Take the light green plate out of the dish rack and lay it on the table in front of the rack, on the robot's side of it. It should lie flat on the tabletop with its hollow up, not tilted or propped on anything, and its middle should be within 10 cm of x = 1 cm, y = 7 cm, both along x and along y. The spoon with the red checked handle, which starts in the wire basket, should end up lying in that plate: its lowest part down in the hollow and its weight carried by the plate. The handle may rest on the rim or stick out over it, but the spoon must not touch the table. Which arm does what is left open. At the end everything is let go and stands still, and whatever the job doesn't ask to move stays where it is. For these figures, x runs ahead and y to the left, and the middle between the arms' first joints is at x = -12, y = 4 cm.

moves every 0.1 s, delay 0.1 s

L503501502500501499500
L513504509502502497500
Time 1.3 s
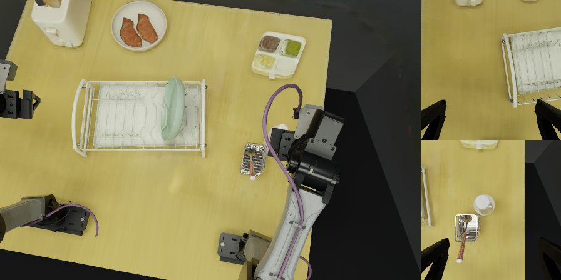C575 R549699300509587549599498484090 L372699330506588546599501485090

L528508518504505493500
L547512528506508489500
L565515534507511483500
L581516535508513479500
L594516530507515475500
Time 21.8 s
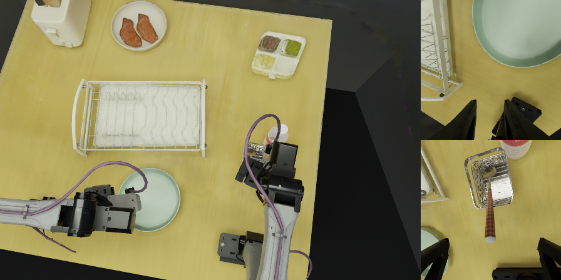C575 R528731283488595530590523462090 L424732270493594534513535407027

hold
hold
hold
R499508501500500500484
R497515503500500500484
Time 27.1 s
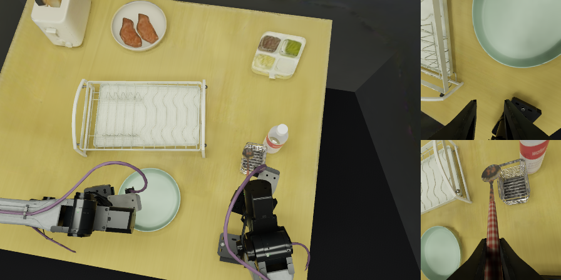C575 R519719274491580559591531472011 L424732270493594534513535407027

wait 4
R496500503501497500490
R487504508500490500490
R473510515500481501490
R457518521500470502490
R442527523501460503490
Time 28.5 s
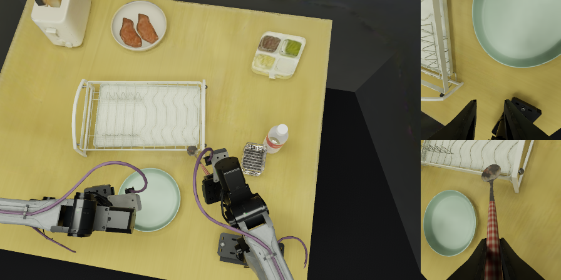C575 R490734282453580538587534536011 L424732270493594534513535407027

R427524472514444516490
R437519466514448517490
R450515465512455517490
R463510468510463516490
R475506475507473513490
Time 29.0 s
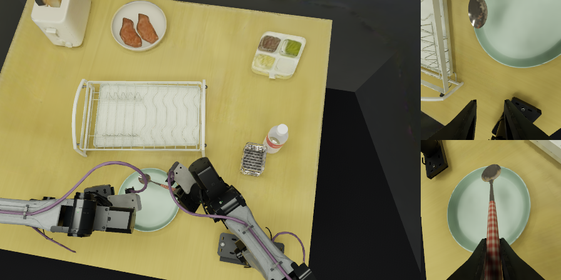C575 R467745272428569509544535583011 L424732270493594534513535407027

R485502482504483509490
R492502487501489506490
R496503488499493504490
R499506488497494502490
R500507488497495502490
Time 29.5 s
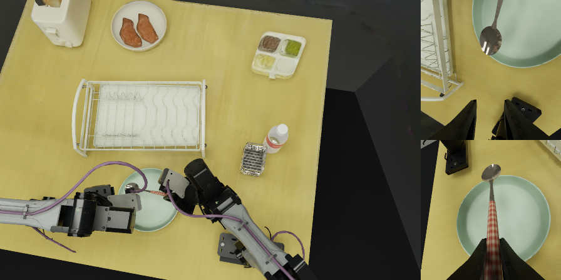C575 R462744270422563503528532591011 L424732270493594534513535407027

R500507487496495501490
R500507489497496501490
R500504493498497501490
R500502496
hold
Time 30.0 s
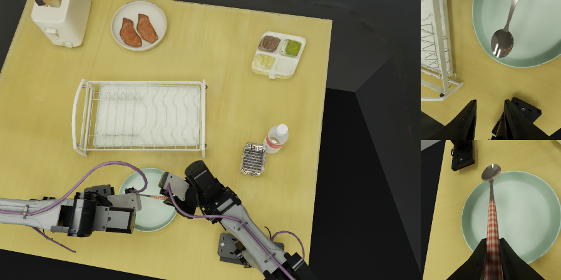C575 R462746267421562498524534591011 L424732270493594534513535407027

hold
hold
hold
R500510501
R500520501
R499533501
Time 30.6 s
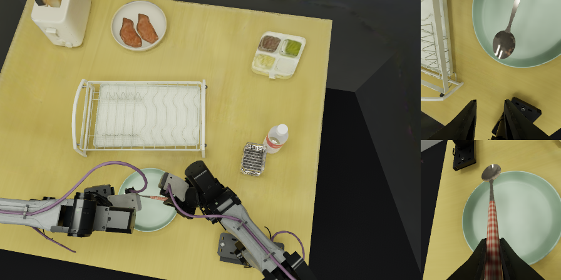C575 R462746267421561497523534591011 L424732270493594534513535407027

R498538503
R496532506
R494522508504501503490
R492514510506501504490
R493509509506501504490
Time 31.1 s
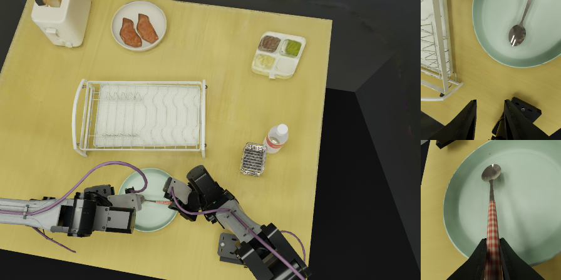C575 R463763265423564494525538589011 L424732270493594534513535407027

R495507507504501503490
R496503506503501502490
R496500506503501502490
R498500504502501501522
R499501502501501500522
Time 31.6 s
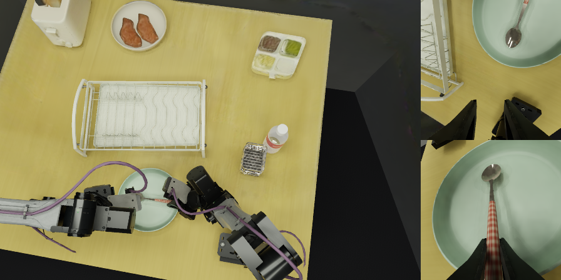C575 R462766267421561496523535591013 L424732270493594534513535407027

R501498501500501499517
R503497501
R506488501
R509478501
R512464503
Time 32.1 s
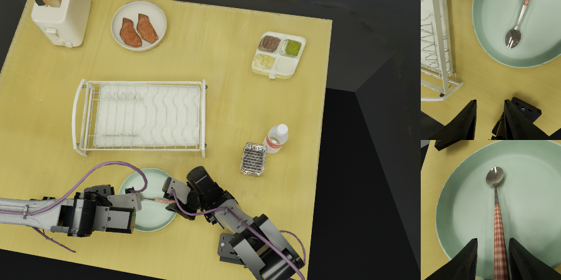C575 R462764266421561496522535591032 L424732270493594534513535407027

R515456503
R519451500497500498500
R524451495495500496500
R520469490493499495500
R514488487493499495500
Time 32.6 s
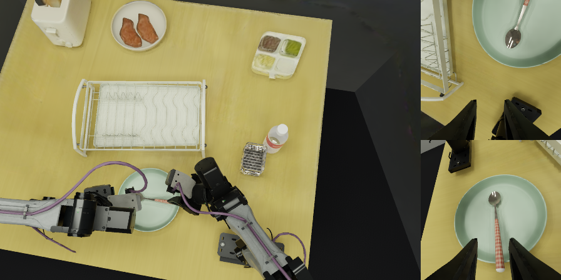C575 R465746270419558502523530593032 L424732270493594534513535407027

R509503486492498495500
R506504491494499496500
R504500495496500498500
R502499498
R501497500
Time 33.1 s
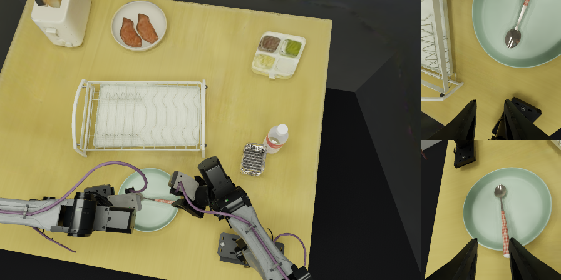C575 R469744267421561497523534591032 L424732270493594534513535407027

R500496501
R499496502
R499498501
hold
hold
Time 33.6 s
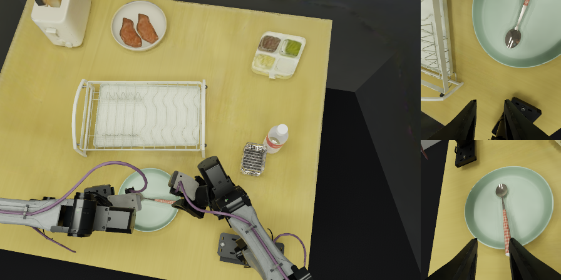C575 R469743267421562496523535591032 L424732270493594534513535407027

hold
hold
hold
hold
hold
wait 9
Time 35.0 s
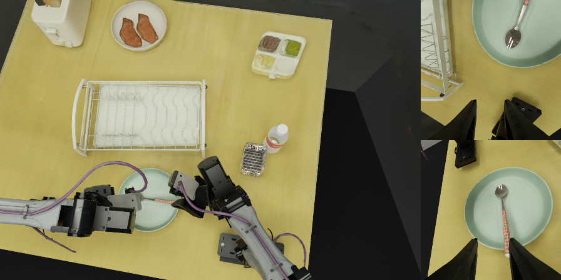C575 R469743267421561497523535591032 L424732270493594534513535407027

hold
hold
hold
hold
hold
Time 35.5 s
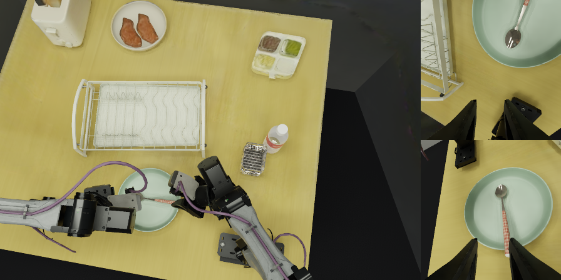C575 R469743267421561497523535591032 L424732270493594534513535407027

done
